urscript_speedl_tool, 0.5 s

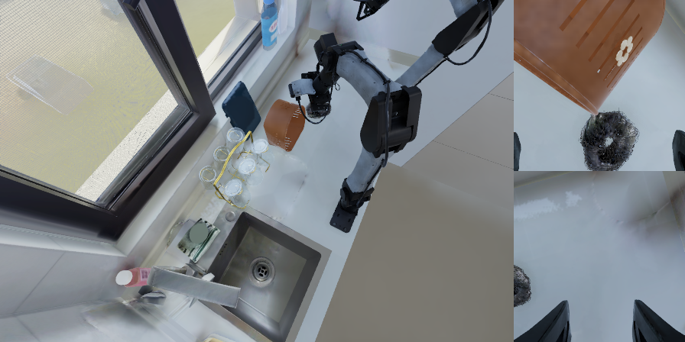R 339 515 840, -30 91 29, 70 1 72, 42. L 137 655 582, -30 93 21, -21 -28 94, 98. Camera 818, -7 91 42, 100 8 0

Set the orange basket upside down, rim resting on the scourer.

speedl(in_tool([0.000, 0.000, 0.000, 0.00, 0.00, 0.00]), a=5) # right
rq_move(147) # right
speedl(in_tool([0.090, -0.014, -0.030, 0.12, -0.07, -0.66]), a=5) # left
rq_move(0) # left
